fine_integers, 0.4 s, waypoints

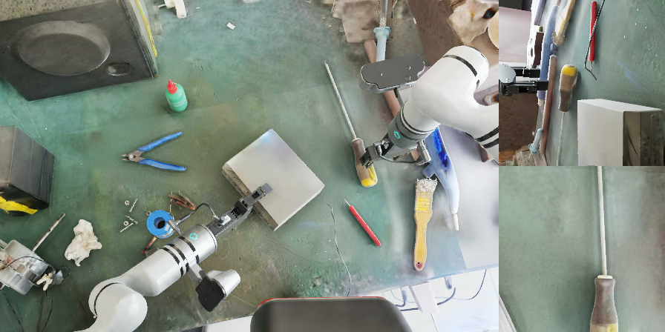R 373 -200 74, -1 -1 -100, 23 -97 0, 51. L 306 38 47, 57 -69 -45, -29 35 -89, 63. Camera 120 59 912, 28 -1 -96, -3 -100 0
37270,-20040,7446,31146,3650,-101,5124,30619,3761,4742,-8115,22702,-13923,6300

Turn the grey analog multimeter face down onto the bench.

37249,-20045,7455,31143,3652,-100,5140,29038,5885,5077,-8114,22662,-13891,6417
